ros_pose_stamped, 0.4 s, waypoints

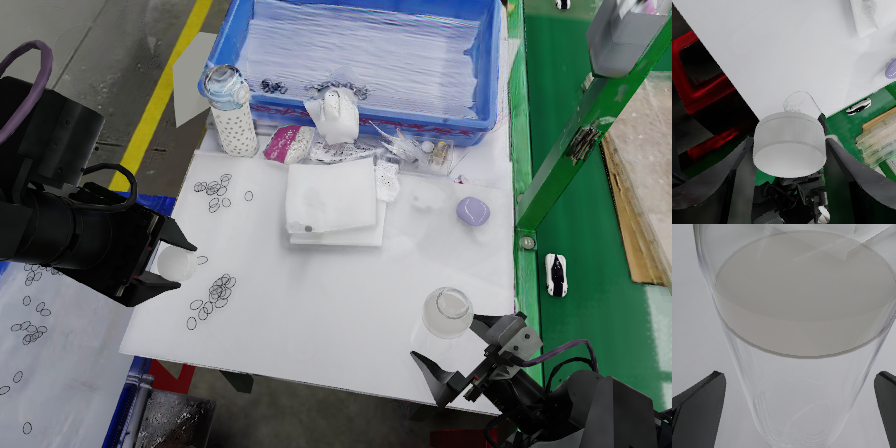R 326 -169 54, 58 81 -7, 81 -58 0, 86. L 269 147 257, 38 -11 -92, 90 -21 39, 38. Camera 91 -73 728, 49 12 -87, 23 -97 0
right_pose: {position: {x: 0.3258, y: -0.1691, z: 0.0542}, orientation: {x: -0.651, y: -0.334, z: -0.606, w: 0.311}}
right_gripper: {position: 0.0864}
left_pose: {position: {x: 0.2691, y: 0.1473, z: 0.2570}, orientation: {x: 0.768, y: 0.608, z: 0.116, w: 0.164}}
left_gripper: {position: 0.0377}

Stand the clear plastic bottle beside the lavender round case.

right_pose: {position: {x: 0.3243, y: -0.1682, z: 0.0541}, orientation: {x: -0.655, y: -0.331, z: -0.603, w: 0.314}}
right_gripper: {position: 0.0866}
left_pose: {position: {x: 0.2543, y: 0.1563, z: 0.2438}, orientation: {x: 0.747, y: 0.653, z: 0.054, w: 0.112}}
left_gripper: {position: 0.0000}
